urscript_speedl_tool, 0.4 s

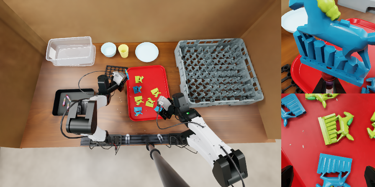R 130 819 169, -54 79 29, 53 6 85, 77. L -96 794 364, 67 35 65, 69 1 -72, 10. Camera 895, 0 95 31, 100 0 0

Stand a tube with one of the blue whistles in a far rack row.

speedl(in_tool([-0.027, -0.003, 0.020, -0.14, -0.23, 0.08]), a=5) # right
rq_move(40) # right
speedl(in_tool([-0.018, -0.081, 0.031, 0.36, -0.01, -0.13]), a=5) # left
rq_move(246) # left
